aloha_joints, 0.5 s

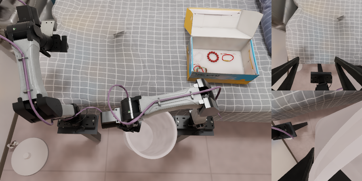R joints 100 103 93 -76 3 113, -49 34 695, 4 8 -100, -22 -97 -9, 10. L joints 14 74 91 -80 6 11, 270 357 827, 46 1 -89, 2 -100 0, 90. Camera -212 -4 1470, 39 1 -92, 1 -100 0
[0.241, 1.289, 1.583, -1.397, 0.102, 0.195, 1.00, 1.742, 1.793, 1.624, -1.329, 0.055, 1.965, 0.12]

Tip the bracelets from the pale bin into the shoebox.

[0.241, 1.289, 1.583, -1.397, 0.102, 0.195, 1.00, 1.797, 2.010, 1.502, -1.250, 0.109, 1.873, 0.00]
